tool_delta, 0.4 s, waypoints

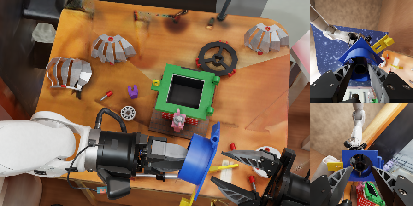R 122 744 190, -94 -8 34, 31 -64 70, 51. L 60 742 207, 99 10 -10, -10 99 -7, 34. Camera 924, 0 92 39, 100 0 0

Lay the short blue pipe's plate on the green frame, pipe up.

R500498492500499500501 L467457493461514531466
